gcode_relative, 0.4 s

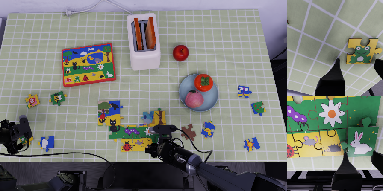R 124 -82 22, 0 1 -100, 0 -100 -1, 49. L 185 533 14, -4 10 -99, -91 -42 -1, 69. Camera 149 -3 848, 25 -1 -97, -2 -100 0

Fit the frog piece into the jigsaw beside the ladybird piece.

T1 G91 G1 X0.0 Y0.5 Z-0.7 A-0.1 B0.0 C0.0 S42.3
T2 G91 G1 X0.2 Y0.1 Z0.5 A0.0 B0.0 C0.0 S69.2
